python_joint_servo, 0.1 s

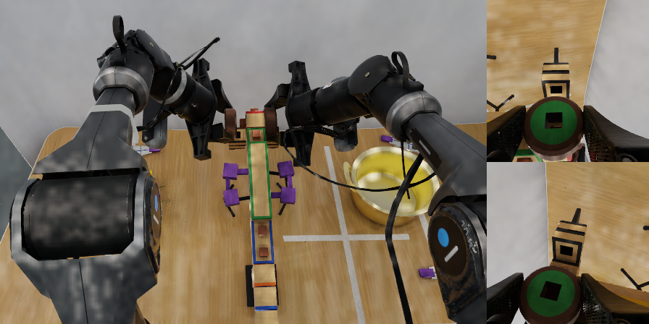R joints 3 97 -71 43 46 60, 403 -8 176, 43 52 -74, -85 -4 -52, 51. L joints 4 95 -80 -36 63 -68, 397 77 180, 30 -48 -82, 95 5 32, 51. Camera -51 43 661, 60 0 -80, 0 -100 0
right.servo_j([0.060, 1.690, -1.231, 0.742, 0.797, 1.042])
right.gripper.move(0.051)
left.servo_j([0.071, 1.664, -1.402, -0.631, 1.100, -1.187])
left.gripper.move(0.051)

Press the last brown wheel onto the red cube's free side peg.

right.gripper.move(0.038)
left.servo_j([0.057, 1.664, -1.400, -0.633, 1.092, -1.192])
left.gripper.move(0.041)
